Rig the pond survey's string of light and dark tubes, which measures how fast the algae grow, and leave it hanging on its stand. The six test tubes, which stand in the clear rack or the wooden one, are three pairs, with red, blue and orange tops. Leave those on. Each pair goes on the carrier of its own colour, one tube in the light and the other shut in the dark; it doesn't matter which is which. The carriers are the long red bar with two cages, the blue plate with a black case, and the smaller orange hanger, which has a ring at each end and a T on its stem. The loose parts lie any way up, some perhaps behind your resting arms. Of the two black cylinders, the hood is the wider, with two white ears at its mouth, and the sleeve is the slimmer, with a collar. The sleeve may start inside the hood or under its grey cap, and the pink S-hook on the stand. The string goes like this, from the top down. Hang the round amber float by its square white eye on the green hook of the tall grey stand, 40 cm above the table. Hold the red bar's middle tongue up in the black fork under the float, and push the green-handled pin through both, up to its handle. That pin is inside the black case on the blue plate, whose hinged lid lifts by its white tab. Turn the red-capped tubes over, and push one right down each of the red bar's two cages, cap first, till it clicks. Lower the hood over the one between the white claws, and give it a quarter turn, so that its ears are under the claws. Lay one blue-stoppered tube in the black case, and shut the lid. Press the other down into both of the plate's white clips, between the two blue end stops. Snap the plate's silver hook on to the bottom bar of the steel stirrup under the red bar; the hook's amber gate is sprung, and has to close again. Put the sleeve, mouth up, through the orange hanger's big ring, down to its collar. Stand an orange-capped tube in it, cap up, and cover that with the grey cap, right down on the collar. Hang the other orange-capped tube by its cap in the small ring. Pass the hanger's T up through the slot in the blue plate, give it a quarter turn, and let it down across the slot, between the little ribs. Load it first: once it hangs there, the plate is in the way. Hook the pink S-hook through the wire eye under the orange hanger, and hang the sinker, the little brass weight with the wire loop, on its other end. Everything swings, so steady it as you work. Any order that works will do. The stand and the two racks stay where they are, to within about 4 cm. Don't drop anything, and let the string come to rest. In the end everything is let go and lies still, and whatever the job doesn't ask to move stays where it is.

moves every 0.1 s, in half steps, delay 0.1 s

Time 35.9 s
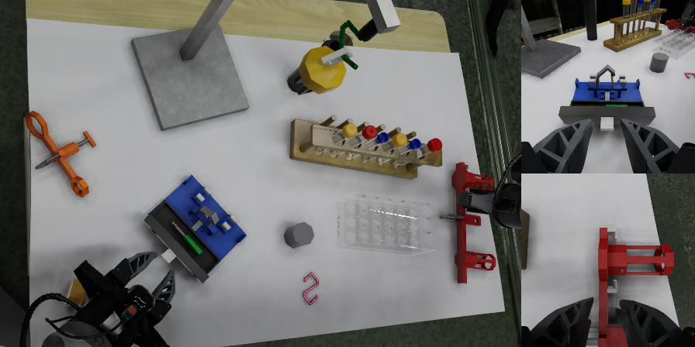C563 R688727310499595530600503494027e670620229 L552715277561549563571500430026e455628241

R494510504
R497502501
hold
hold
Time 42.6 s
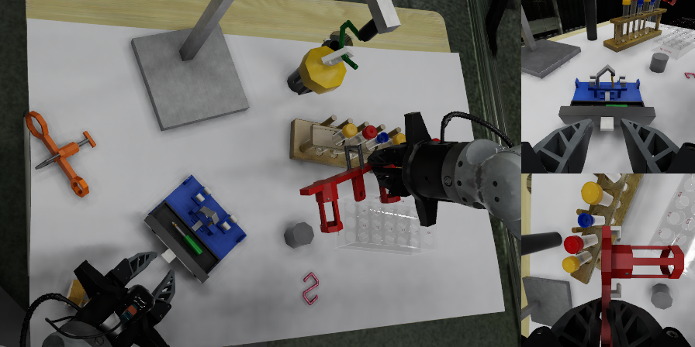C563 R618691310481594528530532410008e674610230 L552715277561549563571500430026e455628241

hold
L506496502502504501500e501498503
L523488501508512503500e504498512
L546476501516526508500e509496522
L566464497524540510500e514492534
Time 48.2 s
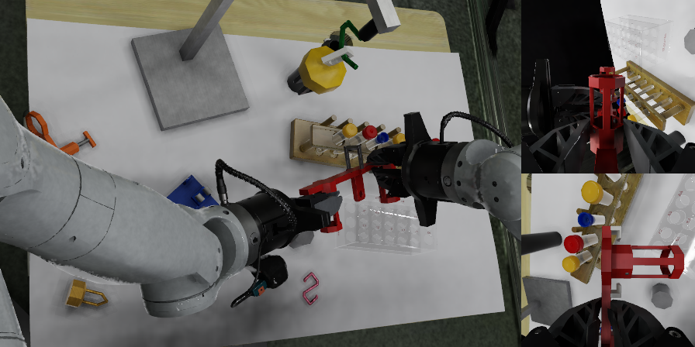C563 R618691310481594528530532410010e674610230 L600683298586532540459589518029e486608279

hold
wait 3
R503488497
R504476493
R508472494
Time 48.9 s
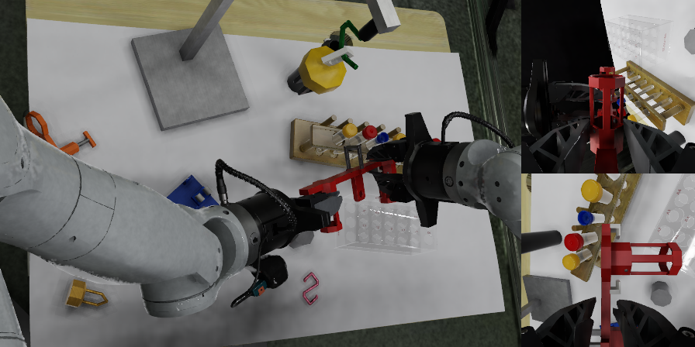C563 R618689310481594528530532410022e675609229 L600683298586532540459589518029e486608279

R506482494e501504485
R506482494e496516480
R501478490
R505472491
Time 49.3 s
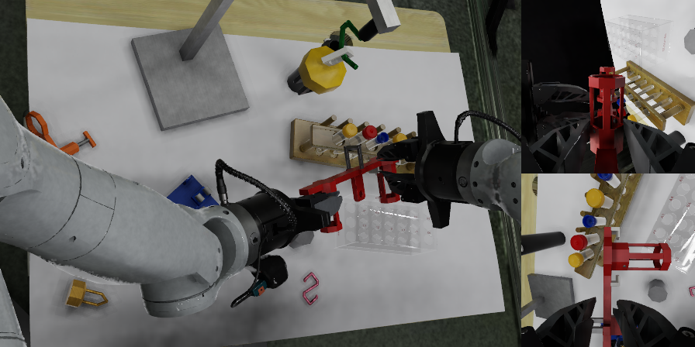C563 R619684309481594528530533410022e675608227 L600683298586532540459589518029e486608279

R507482492
R506492496e494522487
Re493526489
R496500501
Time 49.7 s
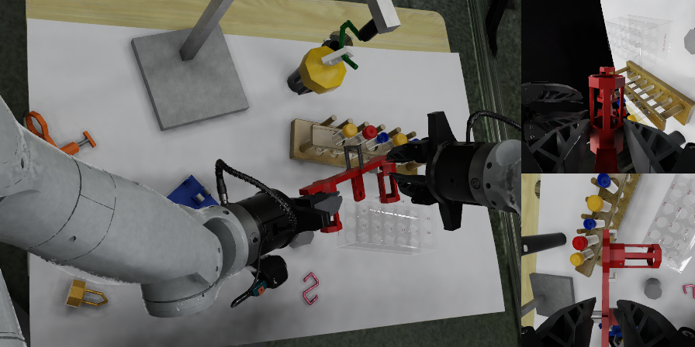C563 R620681307482594527530532410022e675608225 L600683298586532540459589518029e486608279

hold
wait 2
L496502501494496500490e493504496
L485508501478486497490e472516484
L472512501458476494490e446530467
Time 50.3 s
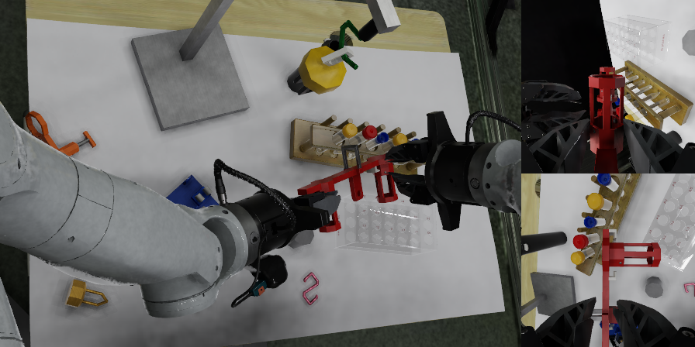C563 R620681308481594528530532410022e675609224 L599684298585533541458590513029e484609278

L456514498440470490490e423540448
L443504493431466485490e406542428
L433494486428466482490e399538411
L427480477429470478490e400528396
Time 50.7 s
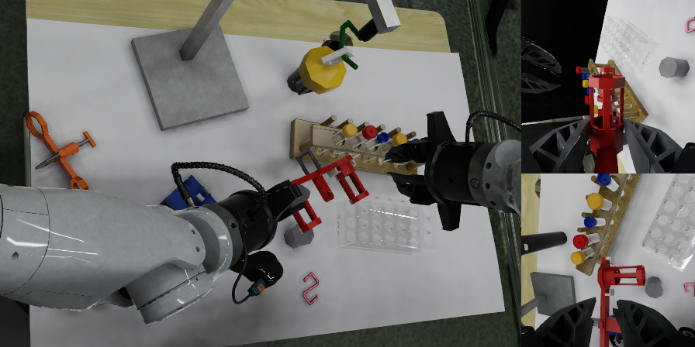C563 R620681308481594528530532410022e675609224 L588688297579547540466587465029e469616266

L420466475437476474490e405514387
L417454476447480476490e414498386
L420448475458486479490e429484393
L433448475470492483490e446476412
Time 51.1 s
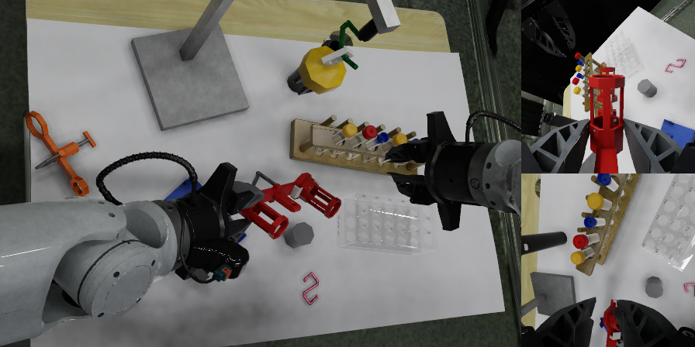C563 R620681308481594528530532410022e675609224 L572682291581550531487566426029e451618245

L448458480479496487490e462476432
L468472487490498492490e478484459
L487488495e491492482
L499494497
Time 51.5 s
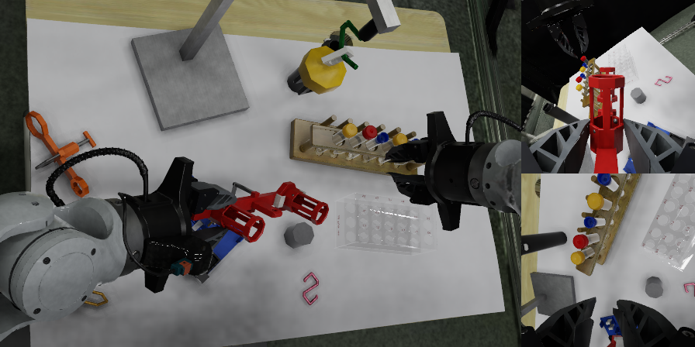C563 R620681308481594528530532410022e675609224 L563675287583548527494557418029e443614233

L503496499
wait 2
L504500501497500497490e502504501
L509500511490498492490e508516503
L516502527481496487490e517532506
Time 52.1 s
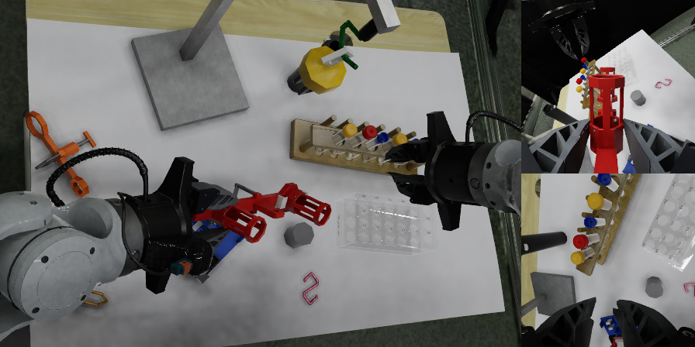C563 R620681308481594528530532410022e675609224 L563674287584547526495555417029e444616233

L522498541475492479490e526548505
L524488555471490469490e534558499
L518480565467486461490e541566493
L508470577466482457490e545568486
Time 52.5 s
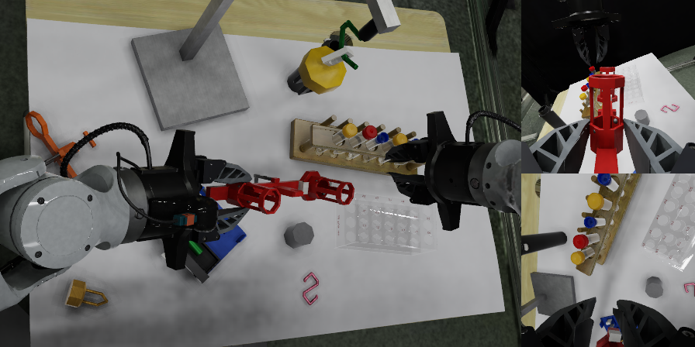C563 R620681308481594528530532410022e675609224 L568673295591536521507537407029e449625233

L492468578467480453490e545566479
L477468579472478452490e545558473
L463478570476476458490e539548471
L462484555484480467490e532536475
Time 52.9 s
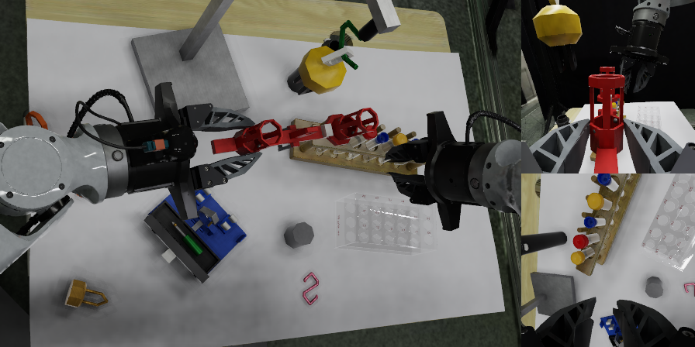C563 R620681308481594528530532410022e675609224 L566665310595510529528510404029e458637230

L472494533490488480490e520522484
L487498514496494492490e509508492
L497500503
hold
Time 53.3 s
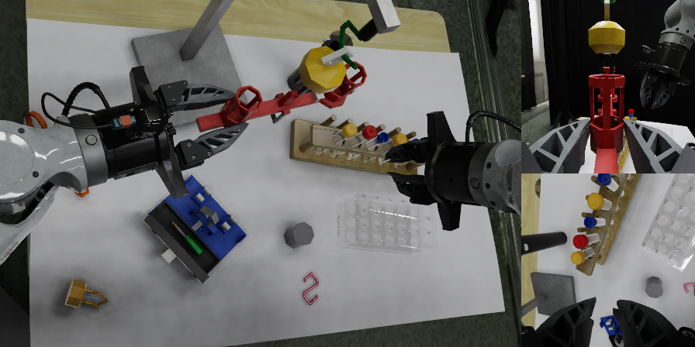C563 R620681308481594528530532410022e675609225 L562664315594500535535500406029e462641227

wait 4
R500500500508458488500
R500500500517416476500
R505502498517402470500
R506504496517402468500
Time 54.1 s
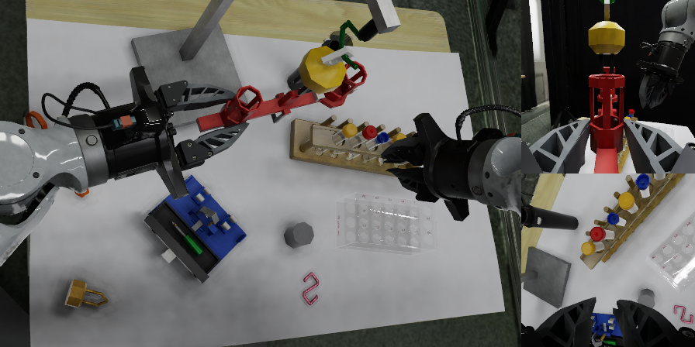C563 R619681308480594528566534433022e676603227 L562664315594500535535500406029e462641227

R507500498519402469500
R503500497519402470500
R503500497519402470500
R503500499519404470500
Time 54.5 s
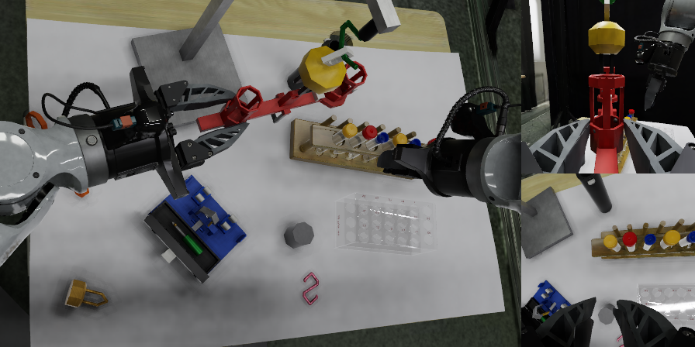C563 R619681308481594528597523492022e678594232 L562664315594500535535500406029e462641227

R503500499510446482500
R498500499501488496500
hold
Re501488504
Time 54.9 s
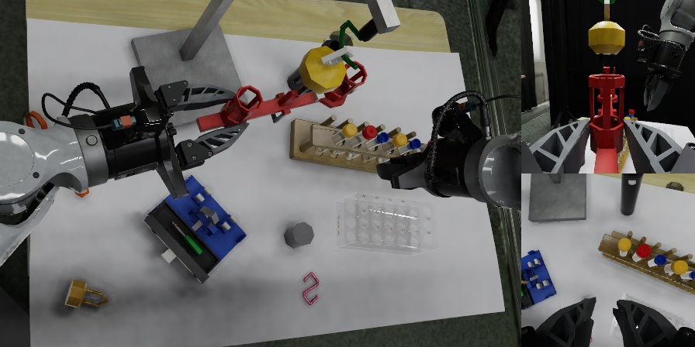C563 R619681307481594527594509534022e678594233 L562664315594500535535500406029e462641227

Re501484504
R504498501
hold
hold
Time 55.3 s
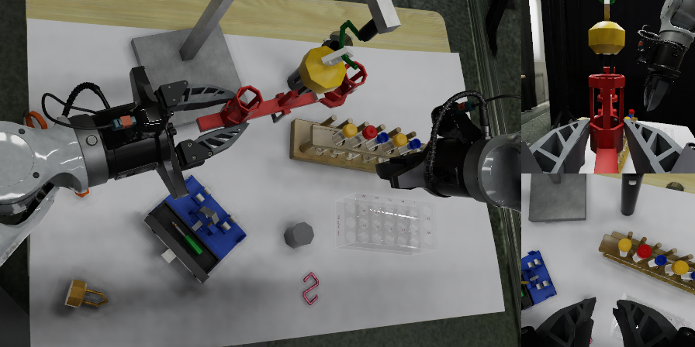C563 R619681308481594527594509534022e678594233 L562664315594500535535500406029e462641227

R501506498e500498500
R495528490499498502500e499516497
R484556478496496505500e494546492
R462582464493492508500e489576490
R434596452493486508500e479594493
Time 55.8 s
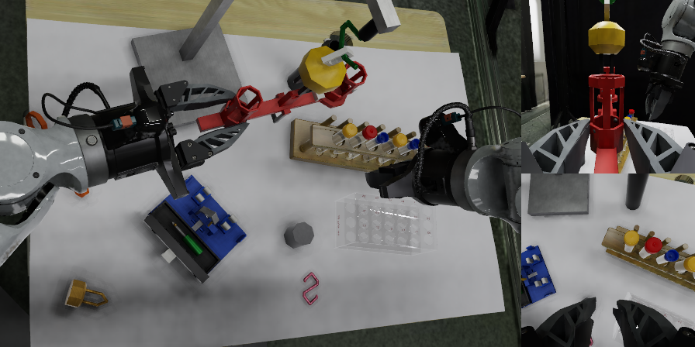C563 R617689305479594526592511537022e677599233 L562664315594500535535500406029e462641227

R403600444492480510500e468604502
R375594438492474512500e456604510
R359582437494468511500e449598520
R354564439499464510500e445586526
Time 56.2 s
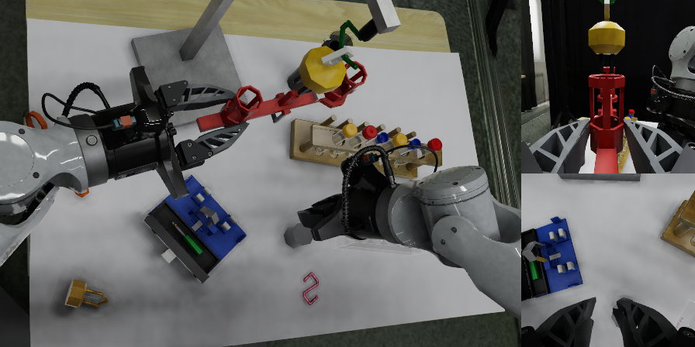C563 R601707295471594519586517548022e671617232 L562664315594500535535500406029e462641227

R366546446501464509500e447570526
R392530457502470507500e456552525
R435516474501482503500e471530517
R474506489500494500500e489512507
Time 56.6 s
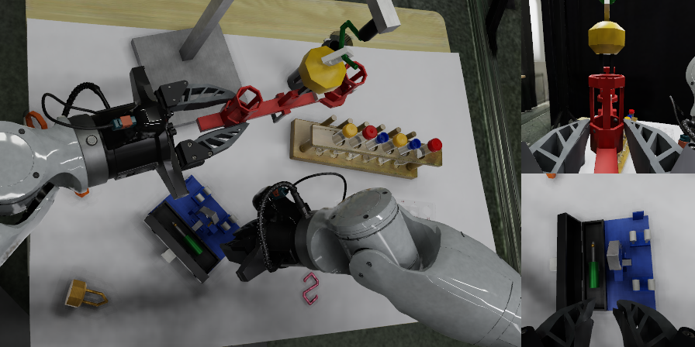C563 R574717284462592511570521568022e661632237 L562664315594500535535500406029e462641227

R496502501
hold
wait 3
R496512501500498500492
R489522502500496500492
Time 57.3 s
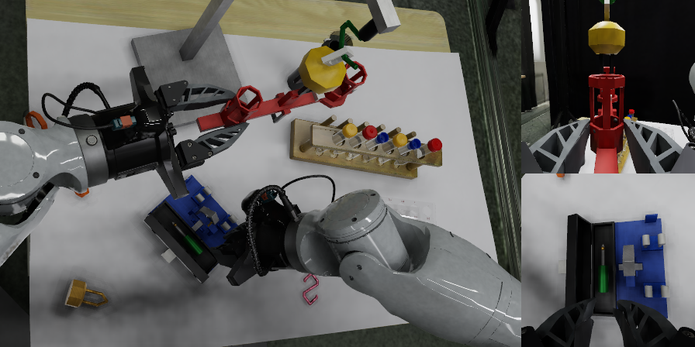C563 R572718283462592510569521569021e659633239 L562664315594500535535500406029e462641227

R486524504499496502495
R486524504e490502524
R486526504e489502526
R487526506501496498500
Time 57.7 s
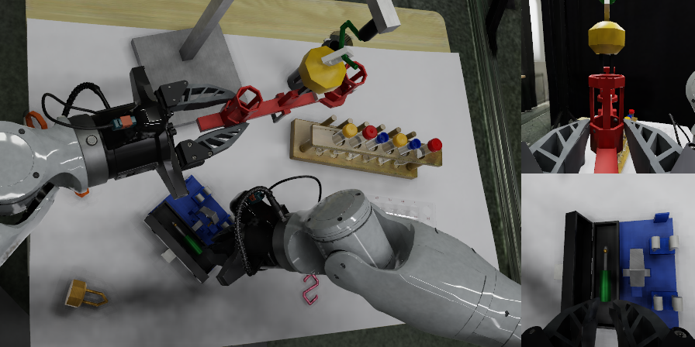C563 R569723283461592509568522570015e657635241 L562664315594500535535500406029e462641227

R490514505
R493512502
R493516502
R492514499e495498515
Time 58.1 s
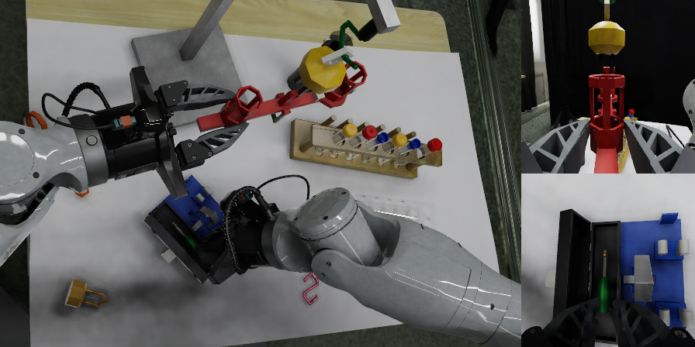C563 R568727284462592509567521572015e655636244 L562664315594500535535500406029e462641227

R492510499e498494518
R497508503
R499510504
R497506501
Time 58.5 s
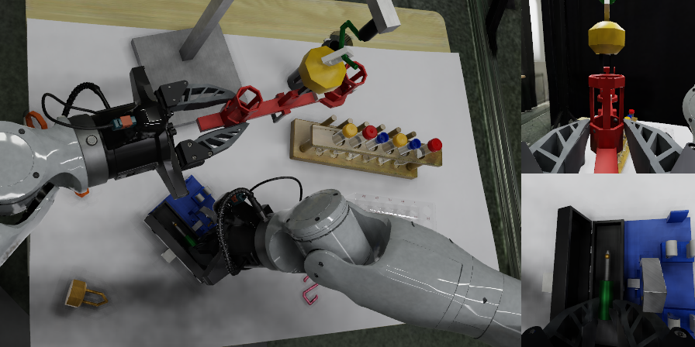C563 R566729284462592508567521572015e654636246 L562664315594500535535500406029e462641227

hold
hold
hold
R500500500502500501485
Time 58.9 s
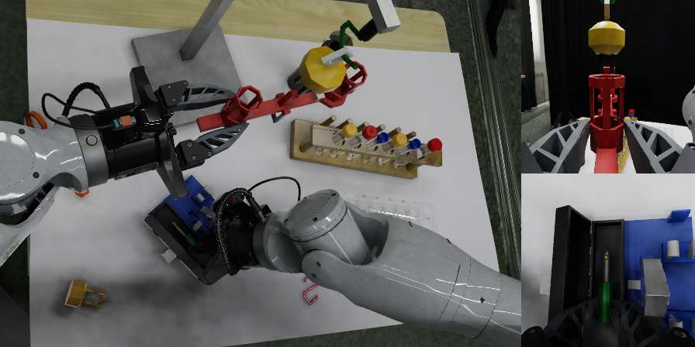C563 R566729284462592509567521572015e653636246 L562664315593500535535500407029e462641227

R500500500500500500485
R501500498500500500488
R501500498500500500488
R500500500500500500488
R505488498
R510478497
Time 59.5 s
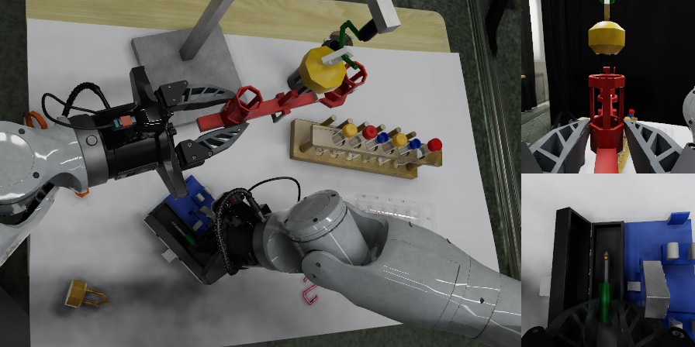C563 R566729284461592509567521572013e653636246 L562664315593500535535500407029e462641227

R515472499
R516472497e521474507
R511482498e515478511
R510482501
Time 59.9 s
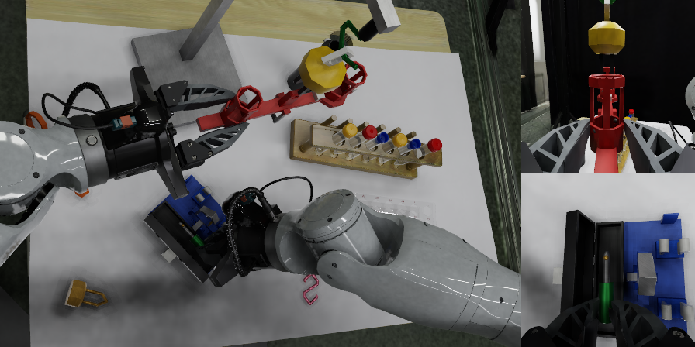C563 R568724283461592509567522571013e657633246 L562664315593500535535500407029e462641227

R511476499
R513472500
R513472500
R513472500
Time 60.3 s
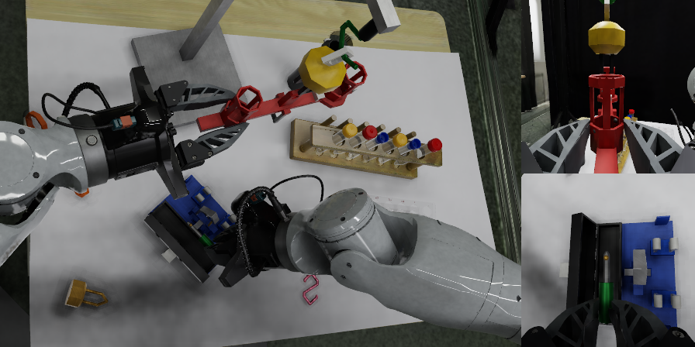C563 R570720283461592509566521572013e660629247 L562664315593500535535500407029e462641227

R513472498e518472508
R513472498e518470510
R515472501
R508484503
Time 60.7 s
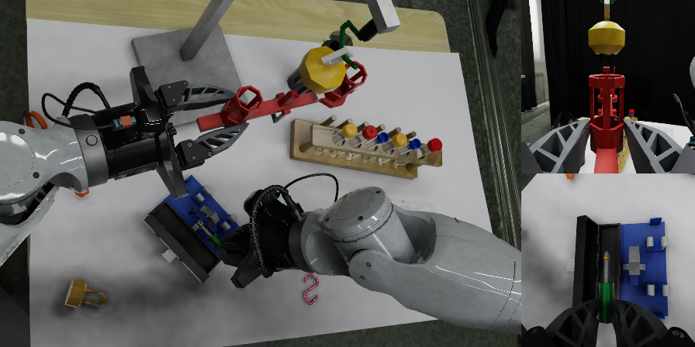C563 R572714282461592509567521572013e663625247 L562664315593500535535500407029e462641227

R504494501
hold
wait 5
R504498501498502499490e502496501
R511490504493502502490e506484506
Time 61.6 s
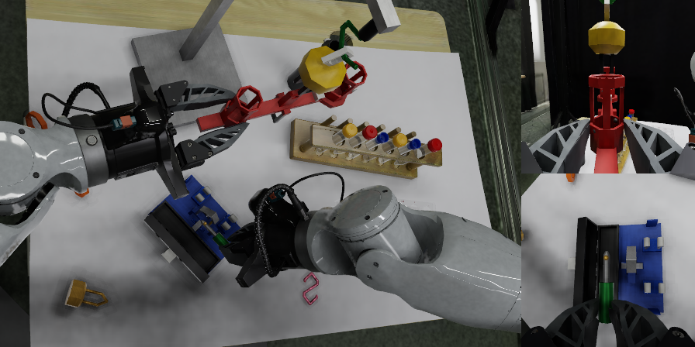C563 R573713282461592509567521571013e664623247 L562664315593500535535500407029e462641227

R520476509488504504490e515468511
R531462515483510507490e521452513
R535446522482514509490e526438511
R536430531481518513490e528430505
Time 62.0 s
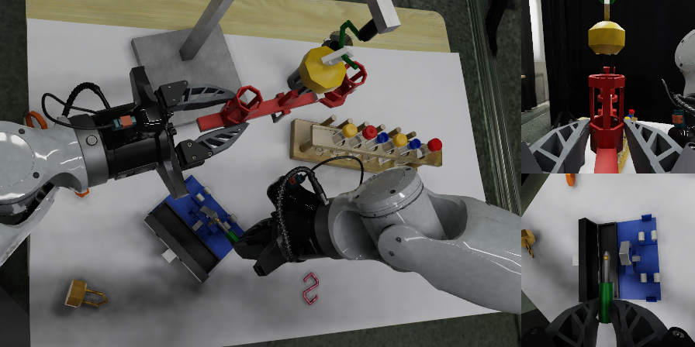C563 R577707283458591500569532565013e667616249 L562664315593500535535500407029e462641227

R532410536479522518490e528426497
R528394543480526523490e528424486
R523382550482530528490e527428477
R515374554487530532490e524434468
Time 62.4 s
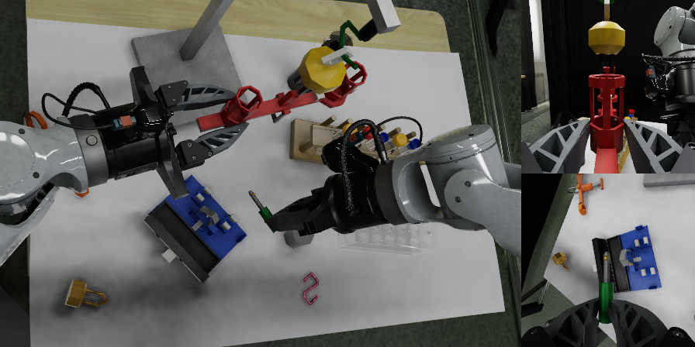C563 R581687289443582494572553545013e672602248 L562664315593500535535500407029e462641227

R512372553490530535490e519446462
R508376549493528533490e516456459
R510392544494524530490e512468464
R507414534498518525490e508478471
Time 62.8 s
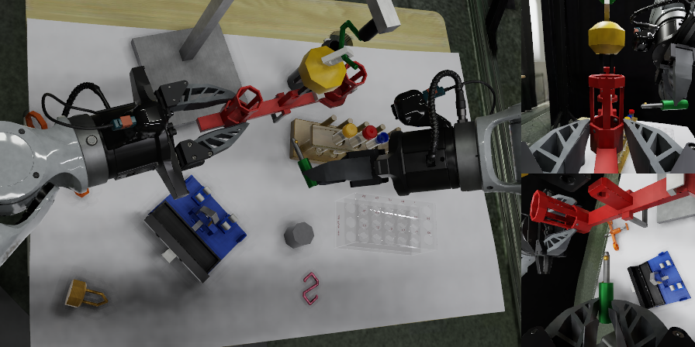C563 R583662298424565501563573526013e676592241 L562664315593500535535500407029e462641227

R505448523499512515490e505488480
R503480510501504504490e503496492
R501496503
hold
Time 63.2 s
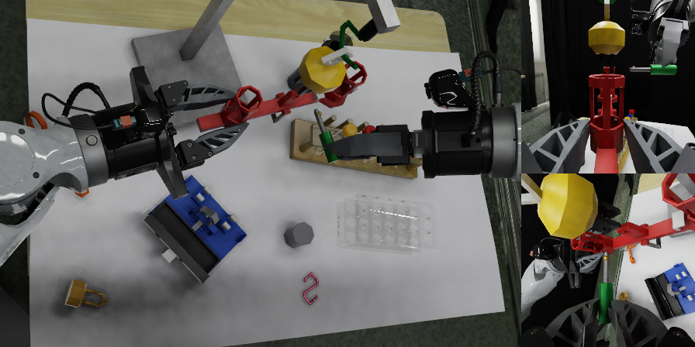C563 R583653301419558505558579521013e677589237 L562664315593500535535500407029e462641227

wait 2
R499500502 L502494501
R498500506 L501488503
R498500506 L501486503
R497500503 L499490504
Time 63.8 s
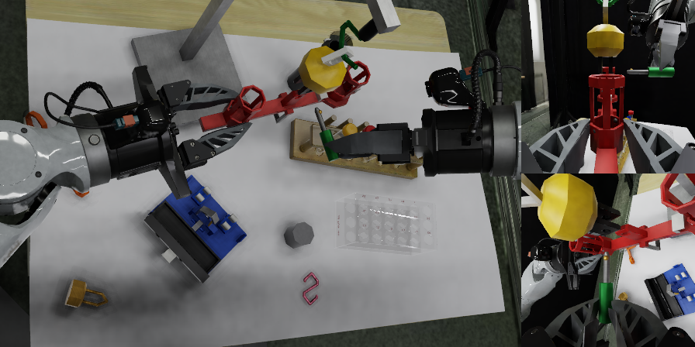C563 R583653302419558505558579521013e677589238 L563663315594500535535500406029e462641227

R496500505 L499492502
R497500508 L499492502
R497500508 L499490502
R499500504 L497492501
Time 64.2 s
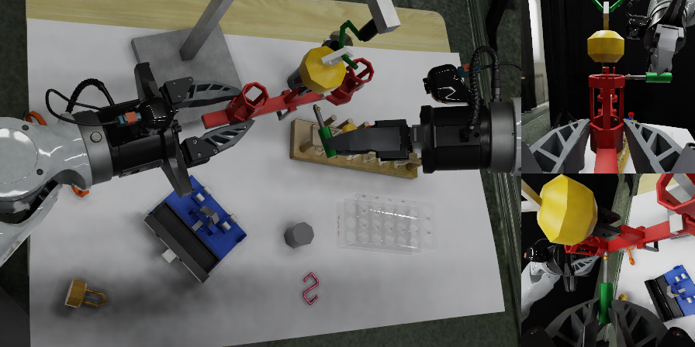C563 R583653303419558505558579521013e677590239 L563661316594500535535500406029e461641227

R497500503 L497492503
R496500505 L497492503
R496500505 L499492502
R498500506 L499492502
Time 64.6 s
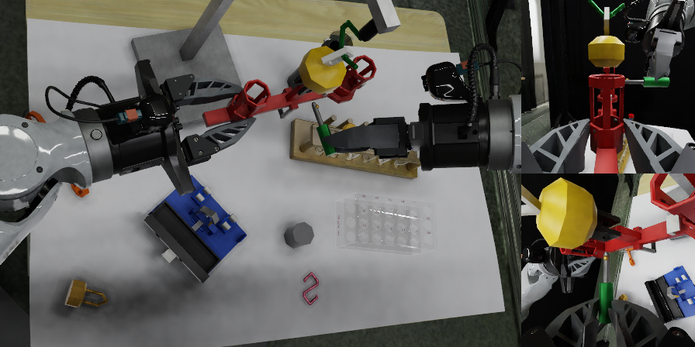C563 R583653304419558505558579521013e677590239 L563660316594500535535500406029e461640227

R499500504 L499494502
R499500504 L497494501
R499500504 L497492501
R497498503 L497492501
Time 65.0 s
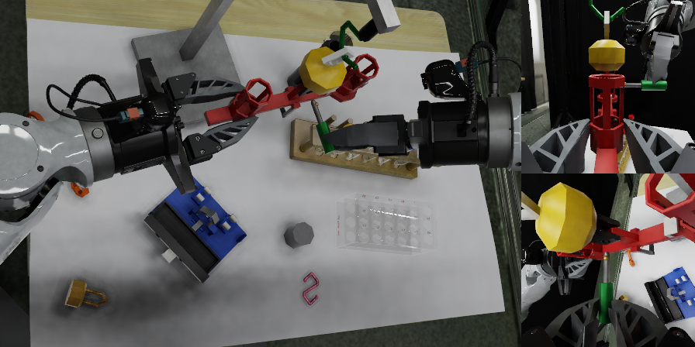C563 R582653304419558505558579521013e677590240 L563658316594500535535500406029e460640227

R497498503 L499492502
R497500503 L499492502
R499500504 L497492501
L497494501
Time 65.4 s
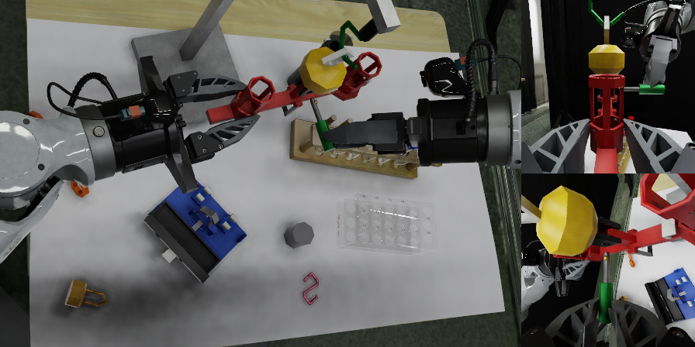C563 R582653305419558505558579521013e676590240 L563657316594500535535500406029e460640227

L497496501
hold
hold
hold
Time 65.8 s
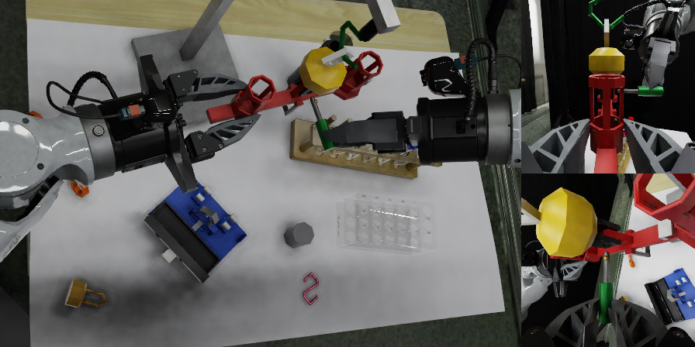C563 R582653305419558505558579521013e676590241 L563656316594500535535500406029e460639227

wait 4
R497500501
R497500503 L501500498
hold
hold
R499500504
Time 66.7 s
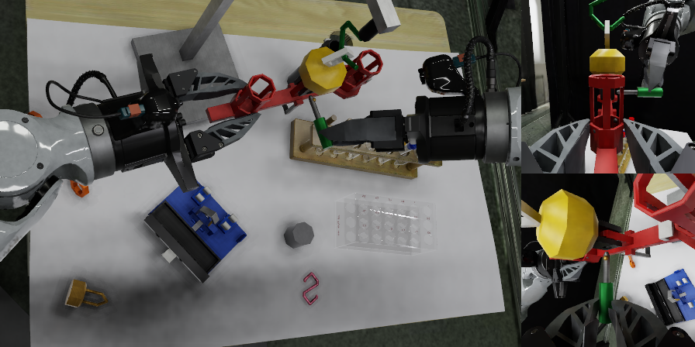C563 R582653305419558505558579521013e676591241 L562656316593500535535500407029e460639227

R498500506
R497500508
R497500508
R495500509
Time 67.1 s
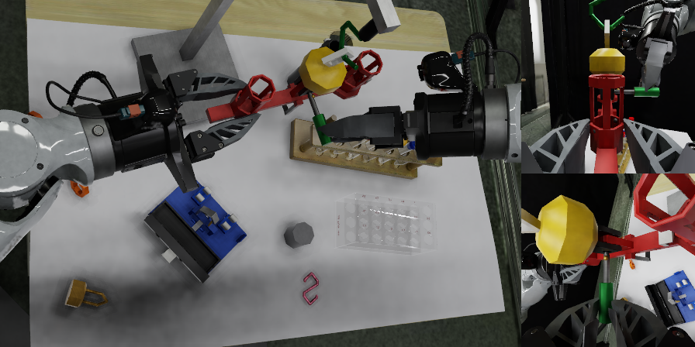C563 R581653307419558505558579521013e676591242 L562656316593500535535500407029e460639227

R495500509
R497500509
R497500509
R497500509
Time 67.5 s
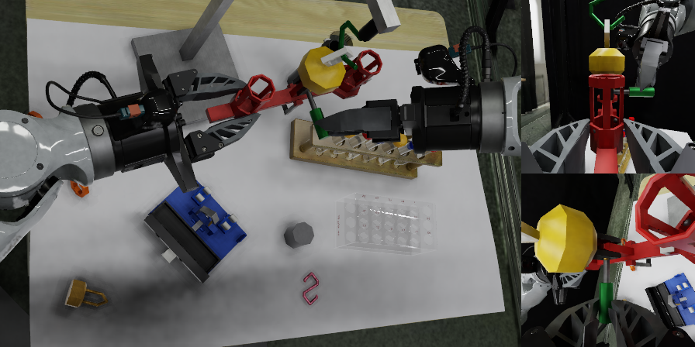C563 R581653308419558505558579521013e675591244 L562656316593500536536500407029e459639227

R497500509
R497500508
R497500508
R497500508
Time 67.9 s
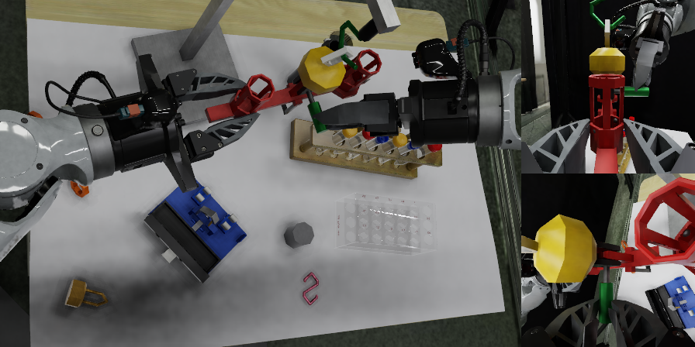C563 R580653310419558505558579521013e675592245 L562656316593500536536500407029e459639227

R496500507
R496500507
R499500504
R499500504
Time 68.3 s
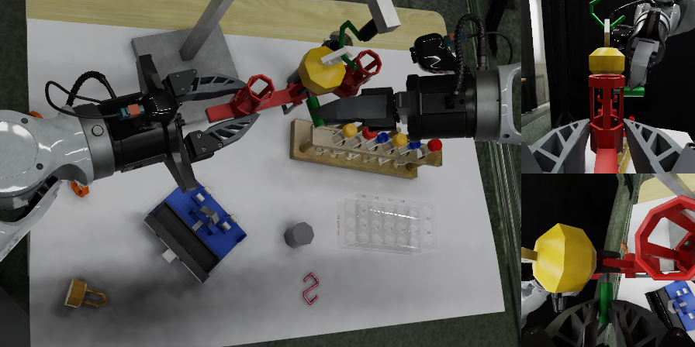C563 R579653311419558506558579521013e674592247 L562656316593500536536500407029e459639226

R498500506
R496500507
R496500507
R496500505
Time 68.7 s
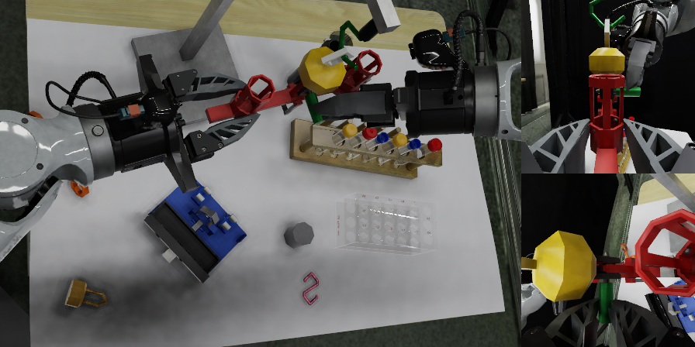C563 R579653313419558506558579521013e674593248 L562656316593500536536500407029e459639227

hold
hold
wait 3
R500500500499500502514
R500500500499500502512
